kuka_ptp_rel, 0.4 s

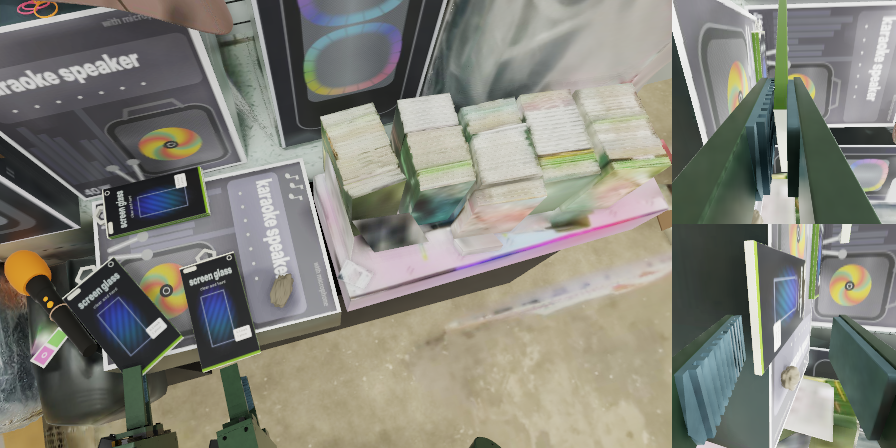R joints 143 -103 -142 -108 -19 100 -47, 577 15 35, 95 11 -30, 30 2 96, 45. L joints -93 -101 147 -121 69 64 -132, 617 142 55, 100 -1 0, -1 -1 100, 6. Torso joints 349. Base. Camera 526 -116 713, 33 -9 -94, -26 -97 0

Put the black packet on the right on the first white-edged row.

R: PTP_REL {A1 -2.64, A2 7.64, A3 -3.32, A4 -4.60, A5 0.66, A6 -8.86, A7 3.15}
L: GRIP(0.0)
